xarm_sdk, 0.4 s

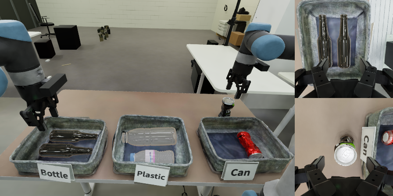R 551 -421 176, 0 0 -100, -100 0 0, 78. L 321 331 193, 0 0 -100, -100 2 0, 61. Camera -59 9 552, 83 -2 -56, -1 -100 2
right.set_servo_cartesian([551.4, -421.0, 175.7, 179.9, -0.1, -89.7])
right.set_gripper_position(776)
left.set_servo_cartesian([321.3, 330.5, 193.5, 179.8, 0.2, -91.3])
left.set_gripper_position(607)

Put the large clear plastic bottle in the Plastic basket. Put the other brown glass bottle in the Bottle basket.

right.set_servo_cartesian([551.6, -421.0, 138.0, 179.7, -0.1, -89.7])
left.set_servo_cartesian([321.5, 330.4, 193.7, 179.9, 0.1, -91.4])
